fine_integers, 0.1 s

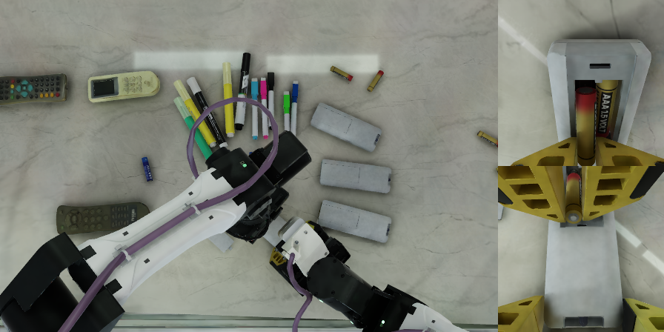R 185 -59 14, 52 53 -66, 72 -70 1, 44. L 225 -8 31, -12 -13 -98, 75 -66 0, 9. Camera 151 -1 847, 20 1 -98, 0 -100 -1
18532,-5866,1394,-24040,-10187,-10823,4427,22463,-848,3108,27871,12598,-2540,935

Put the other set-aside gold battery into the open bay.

18552,-5869,1412,-24041,-10187,-10822,3486,22322,-611,3039,28026,12500,-2515,588
